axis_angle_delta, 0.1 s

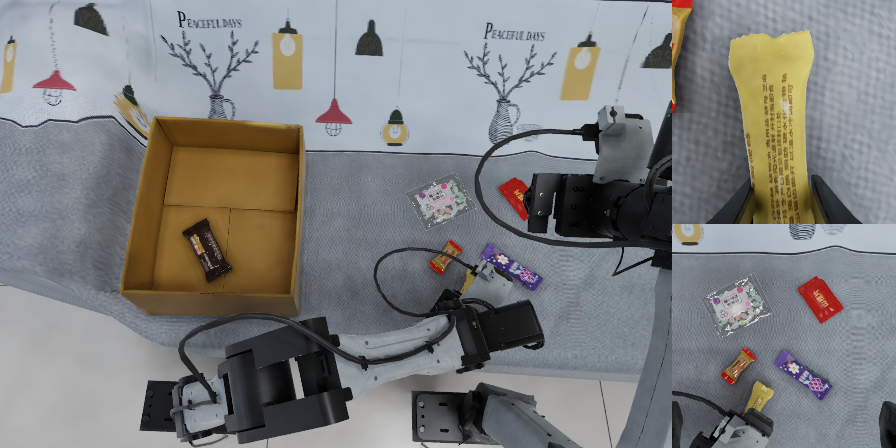R 275 -276 306, 49 0 -87, 0 -100 0, 98. L 180 -211 29, 39 -24 -89, -52 -85 0, 26. Camera 52 8 806, 34 1 -94, 4 -100 0

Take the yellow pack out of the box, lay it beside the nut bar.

right position: 0.0 0.0 0.0
left position: 0.6 -0.1 -0.5; rotation: -0.12 -0.80 0.59 2.5; gripper: 2.1
